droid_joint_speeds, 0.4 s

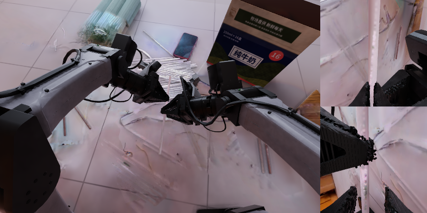R joints 9 91 56 -31 -51 31, 309 -38 123, 14 80 -58, -13 -57 -81, 31. L joints -17 116 89 -50 54 -16, 357 -36 127, -13 -81 -58, -8 -57 82, 6. Camera 119 -1 570, 43 -3 -90, -3 -100 2

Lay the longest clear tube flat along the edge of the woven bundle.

[0.00, 0.00, 0.00, 0.00, 0.00, 0.00, 0.66, 0.00, 0.00, 0.00, 0.00, 0.00, 0.00, 0.99]
